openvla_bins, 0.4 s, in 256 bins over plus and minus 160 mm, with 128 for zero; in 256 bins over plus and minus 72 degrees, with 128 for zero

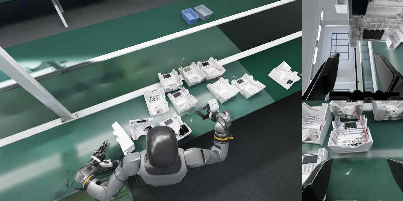R 312 49 985, -35 -31 88, 91 -34 23, 82. L -247 244 930, 48 -75 45, -2 51 86, 53. Camera 1053, -1 -48 -87

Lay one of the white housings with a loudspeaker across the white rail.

128 128 128 128 128 128 255 127 127 129 128 128 127 163
